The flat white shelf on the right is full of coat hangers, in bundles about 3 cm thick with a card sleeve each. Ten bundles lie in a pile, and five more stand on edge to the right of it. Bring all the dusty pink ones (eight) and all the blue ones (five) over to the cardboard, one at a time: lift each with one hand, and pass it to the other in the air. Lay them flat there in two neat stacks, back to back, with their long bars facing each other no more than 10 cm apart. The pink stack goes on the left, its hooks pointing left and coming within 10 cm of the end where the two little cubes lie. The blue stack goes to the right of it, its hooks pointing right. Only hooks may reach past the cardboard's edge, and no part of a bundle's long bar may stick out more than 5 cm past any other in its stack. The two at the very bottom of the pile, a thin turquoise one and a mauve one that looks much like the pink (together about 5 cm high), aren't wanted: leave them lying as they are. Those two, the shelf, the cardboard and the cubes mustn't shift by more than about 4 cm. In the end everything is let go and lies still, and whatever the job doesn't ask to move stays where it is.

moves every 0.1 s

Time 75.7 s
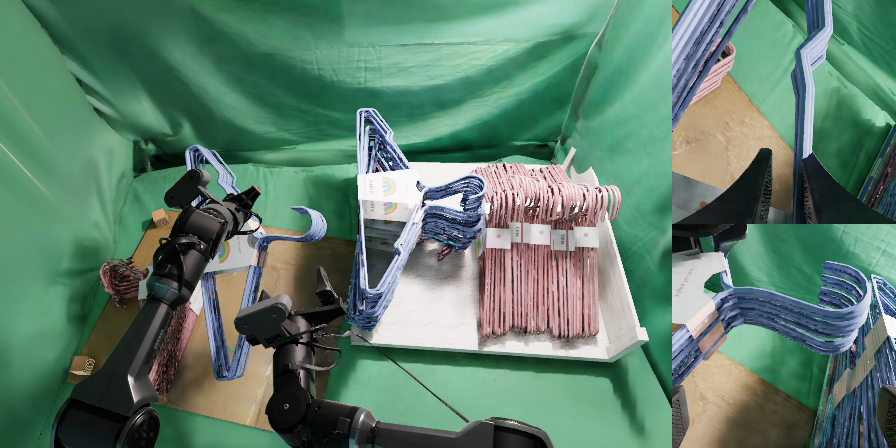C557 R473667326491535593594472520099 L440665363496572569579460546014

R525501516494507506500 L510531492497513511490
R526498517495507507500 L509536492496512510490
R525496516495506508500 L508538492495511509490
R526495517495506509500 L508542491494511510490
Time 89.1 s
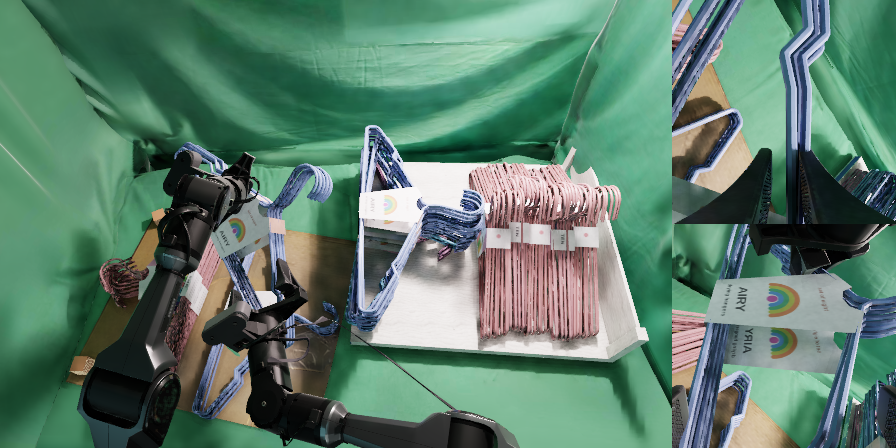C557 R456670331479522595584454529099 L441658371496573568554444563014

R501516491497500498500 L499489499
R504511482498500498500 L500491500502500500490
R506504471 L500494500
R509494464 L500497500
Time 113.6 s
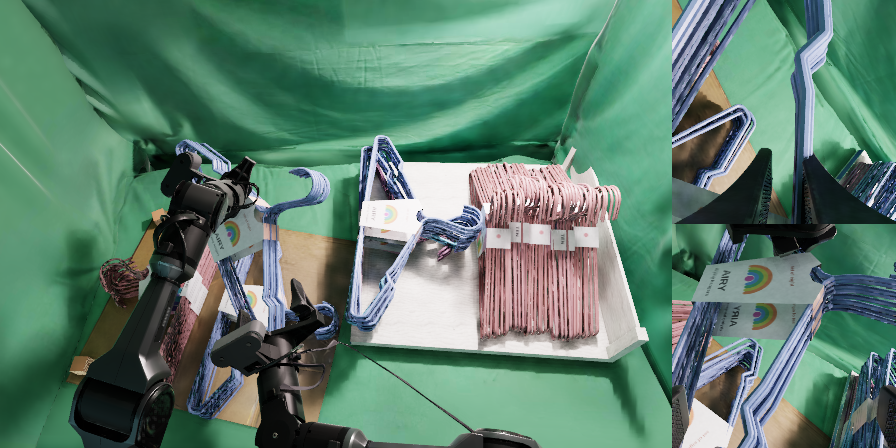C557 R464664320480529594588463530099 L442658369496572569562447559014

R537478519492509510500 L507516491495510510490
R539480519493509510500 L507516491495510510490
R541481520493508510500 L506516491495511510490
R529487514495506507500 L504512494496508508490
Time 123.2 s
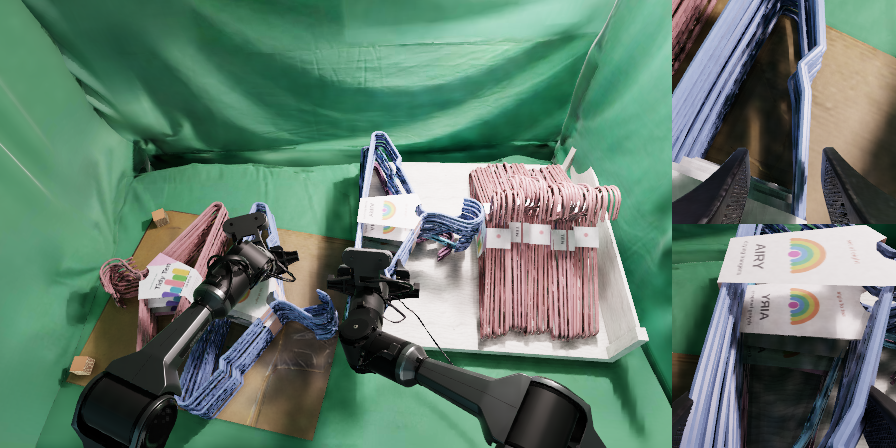C557 R507689345511555583599502486079 L448695351492588547598498521040

R501480505506501503490
R502490503504500500490
R501497502
hold
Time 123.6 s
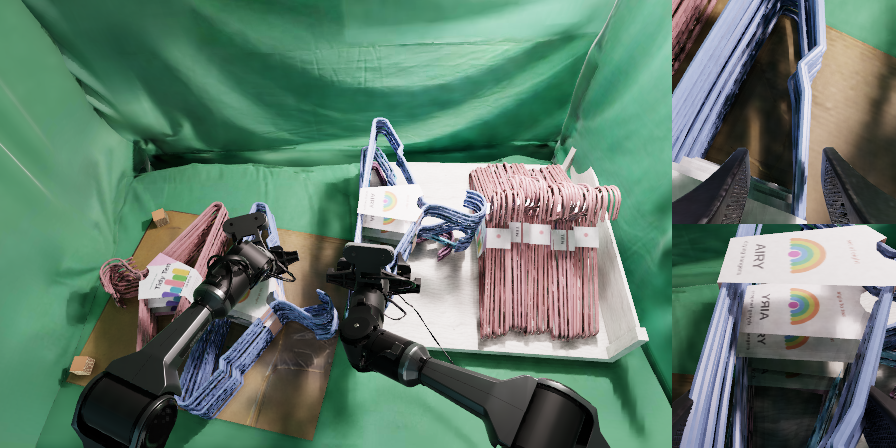C557 R507685346510552585599504486079 L448695351492588547598498521040

hold
R500502500
R500502500
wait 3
R495494497501498498490 L499491502502497498500
R491486495502495496490 L498482503503494496500
R480479490504492493490 L496469506506490493500
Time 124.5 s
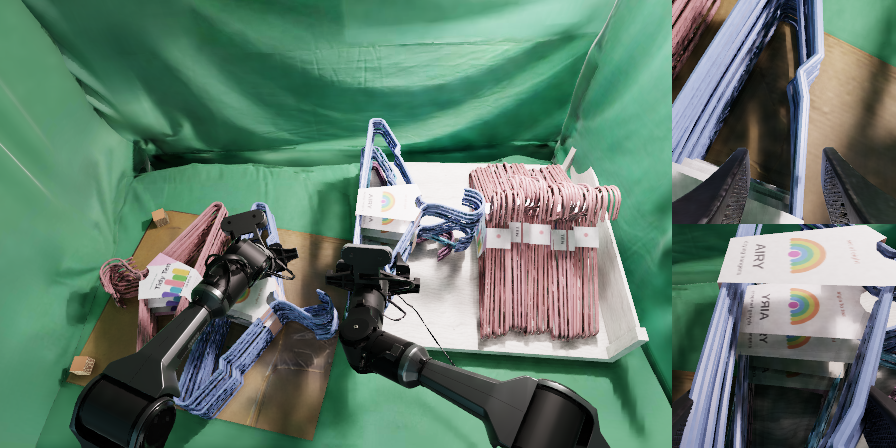C557 R506684345509551585599501488079 L449691352493587549597495524040

R471474487506489491490 L495460507507487490500
R471475488506490492490 L495465506506489491500
R468479488506490491490 L494464505506488491500
R465483487507490491490 L494463505506487490500
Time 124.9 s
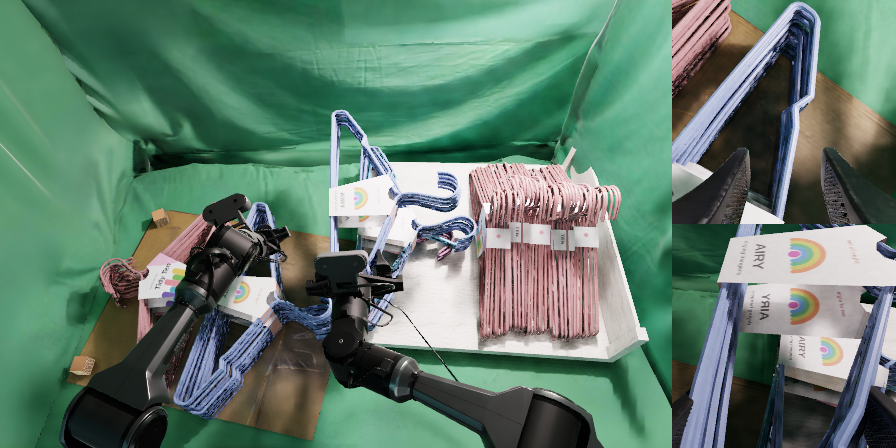C557 R496677342503545589600492501079 L447679354495584555592483535040

R469490489506492491490 L494468504505488491500
R465494489506491491490 L494466504506488491500
R462496488506491490490 L493463504506487490500
R467496490506492491490 L494468504506489491500
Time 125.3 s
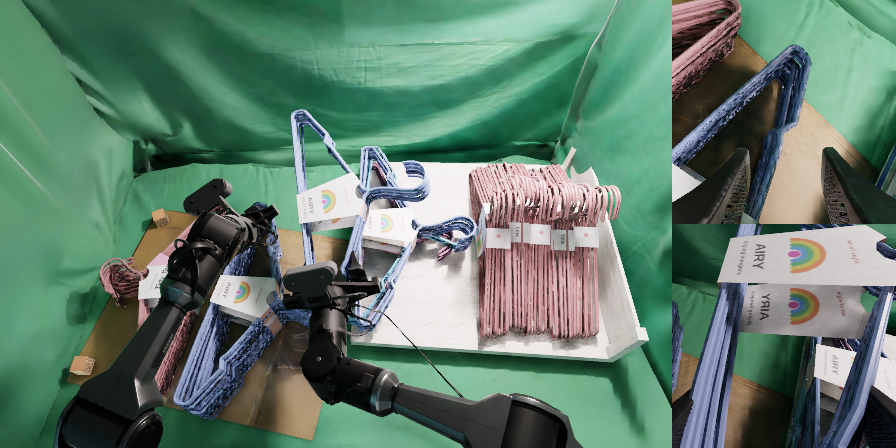C557 R485675339497540592598482511079 L445668356496580560585471545040

R464495488506491491490 L493466504506488490500
R461494488507490491490 L492464504507488490500
R466495490507492492490 L493468503506489491500
R465496488507491492490 L493468503506489491500
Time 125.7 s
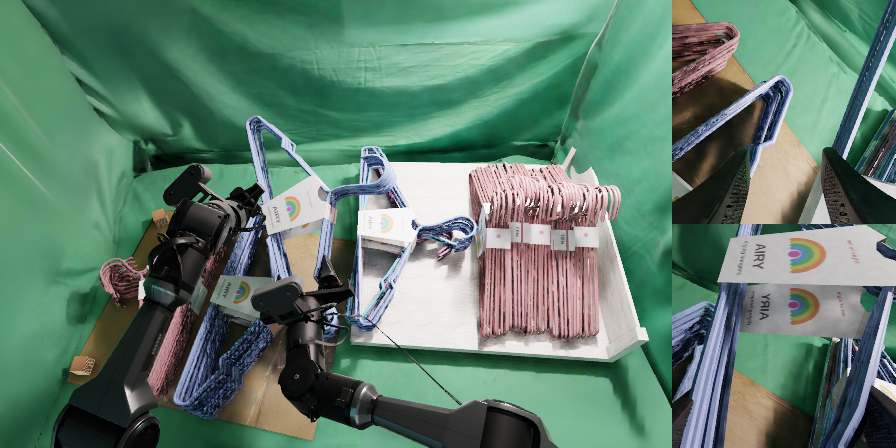C557 R475673336491535593594472519079 L444658358496576565576460551040

R466497488507492492490 L493470503506489491500
R467497489506492493490 L493471503505490491500
R476497492505494496490 L495481502503493494500
R480499494504495497490 L497488504502494495500
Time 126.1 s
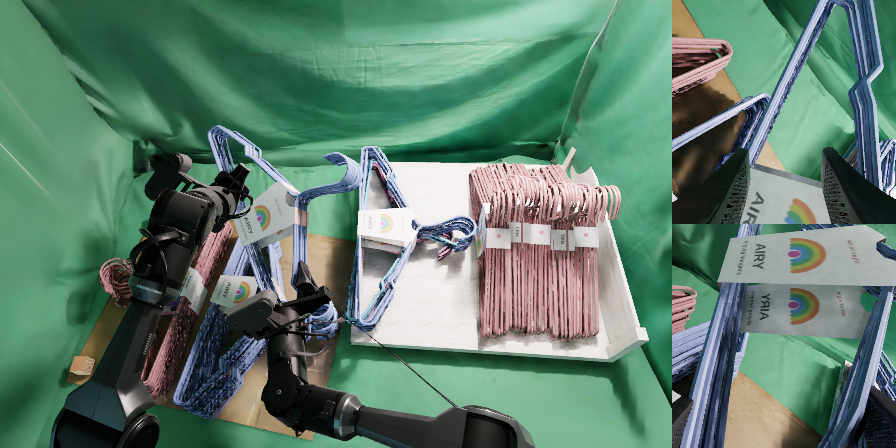C557 R465673333486529594588461526079 L441647359496572570566449556040

R481500495503496497490 L498493505502494495500
R481501496503496497490 L499495507502494495500
R483501495503496498490 L500497507501495496500
R484501495502496499490 L500499506500496497500
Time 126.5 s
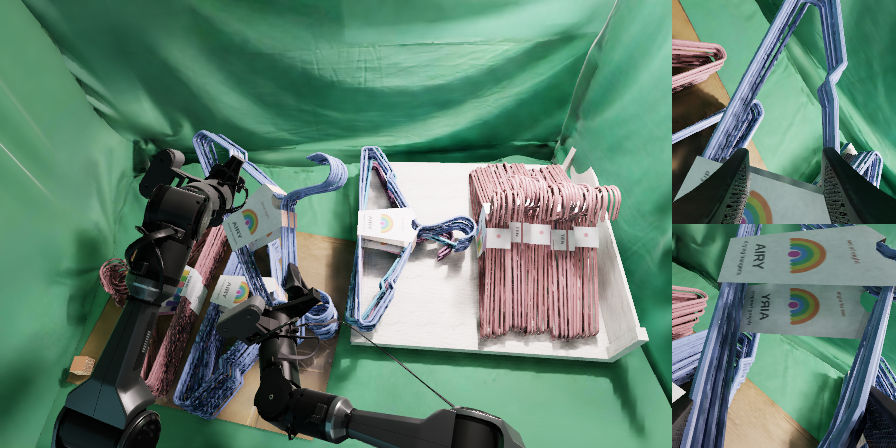C557 R462674332484528595586456527079 L441644360496570572561445557040

R485500495502496499490 L499500505500496497500
R486499496502496499490 L499500505500496497500
R487499496502496499490 L500499505500496497500
R487499496502496500490 L500500505500497497500
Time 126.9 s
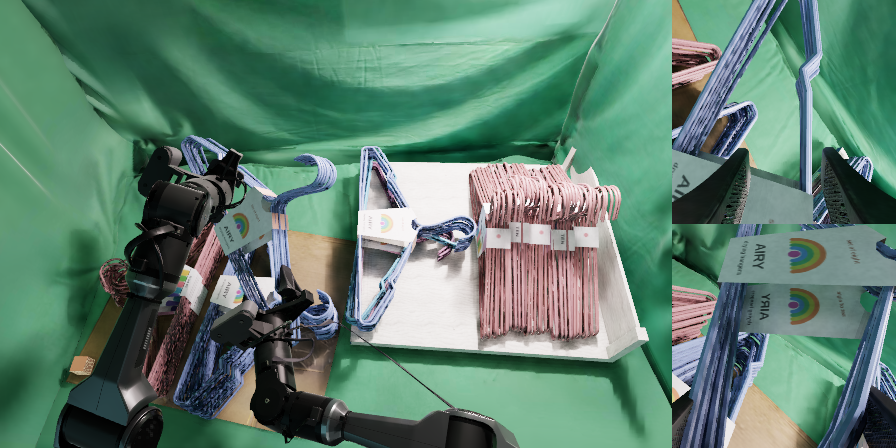C557 R459675332482526595584453528079 L441643361496569572557442558040

R489499496501497501490 L500502504
R492498497 L500503504
R494498498 L501504503
R495497498 L501504503
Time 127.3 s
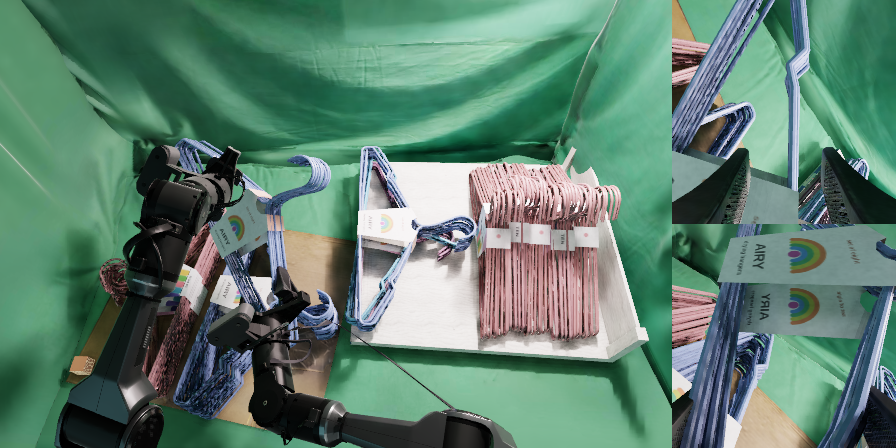C557 R457675331481525595583452530079 L441642361496569573555441559040

R495497499 L501504503
R495497498 L501504503
R496498498 L501503502
R498499498 L500502501
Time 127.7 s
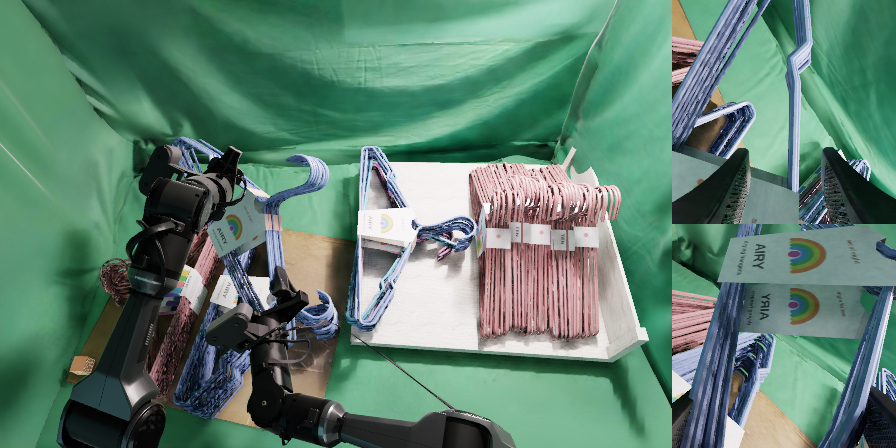C557 R456674331480525595583453530079 L441643362496569572555441559040

R499500499
hold
hold
hold
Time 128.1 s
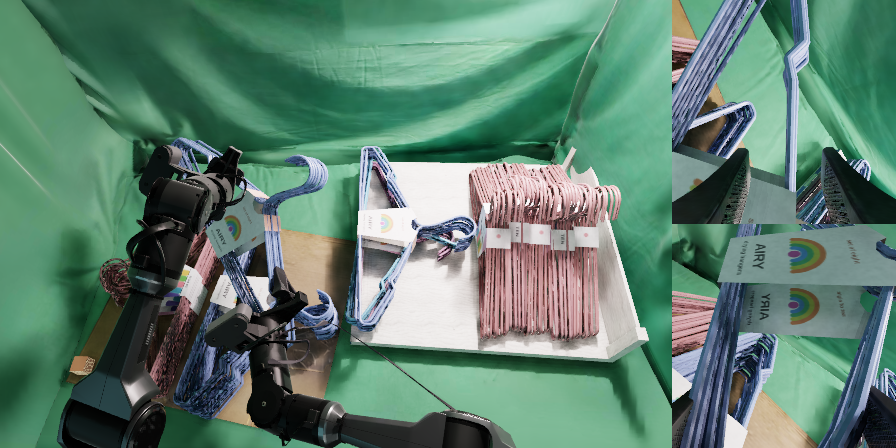C557 R456674331479525595583454530079 L441643362496569572555441560040

L500511507
L501521514
L502529520
L503531523
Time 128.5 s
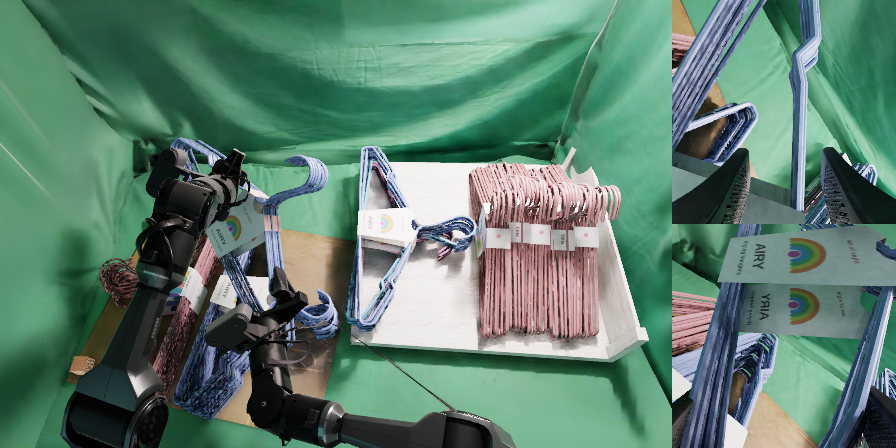C557 R456674331479525595583454530079 L441649366495570571554442561040

L502524520
L501517515
L501509509
L500505505
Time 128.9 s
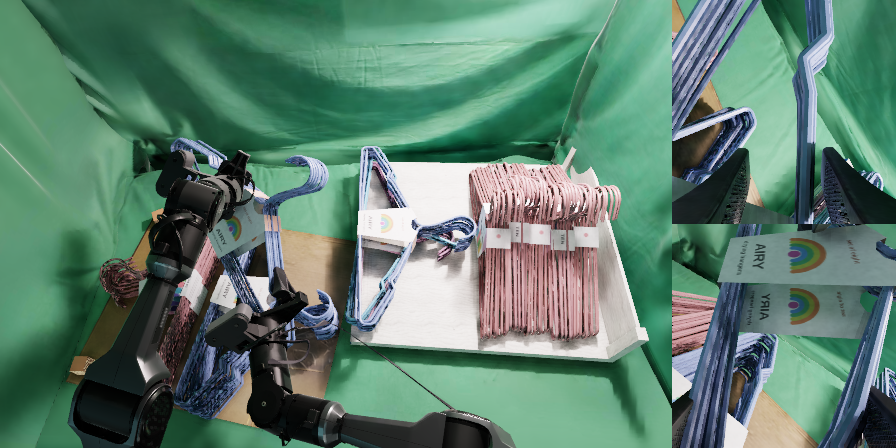C557 R456674331479525595583454530079 L441654370496570572554441561040

L501504503
L501504502
L501504502500501501461
L501504502500501501461
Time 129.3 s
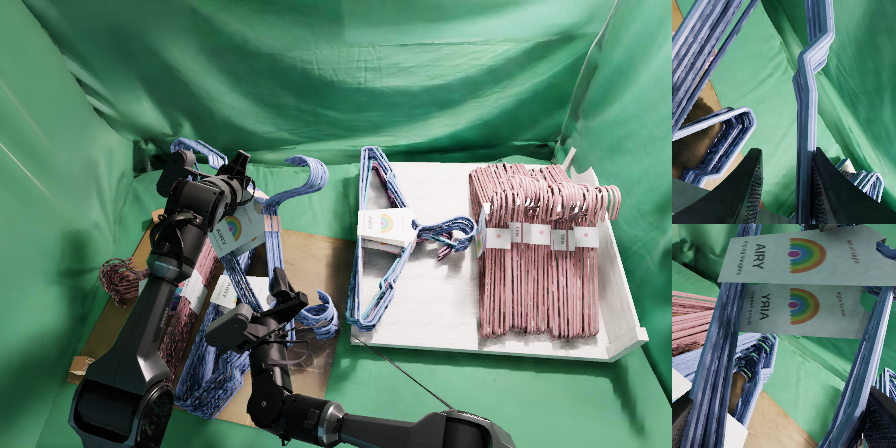C557 R456674331479525595583454531079 L441654370496570572554441560020

L501502502500501501476
L500502501500500501487
L500501501500500501487
L500501501500500501487
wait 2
R500499500500500500521
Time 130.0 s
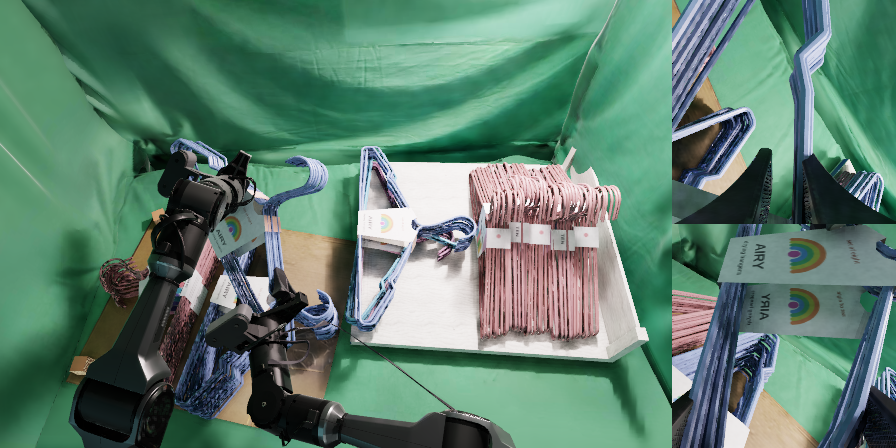C557 R456675331479525594583454531079 L441655370496570572554441560014

R500499500500500500521
R500499501500500500517
R501511500 L500491498
R500519500496501498500 L500483498504500498490
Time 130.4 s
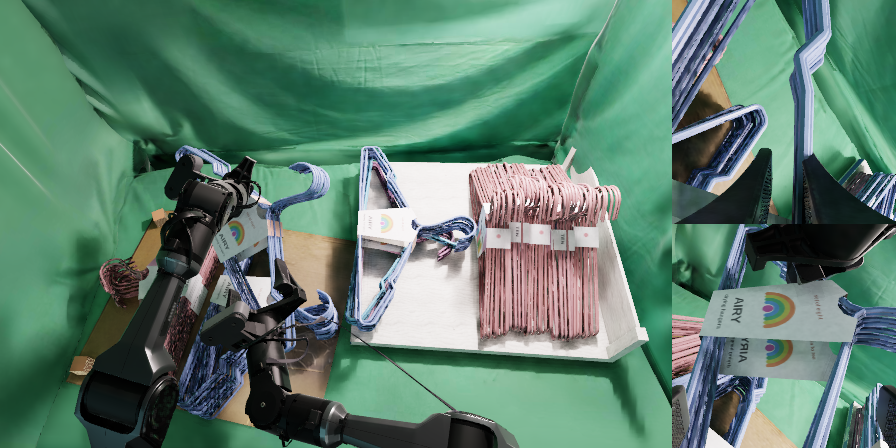C557 R456668331478520595584455529099 L441660371494573569555445563014

R500521500496501497500 L500483498504500498490
R500519500496501497500 L500484498503500498490
R501518491496500497500 L500487499503500499490
R503516483497500497500 L500490499
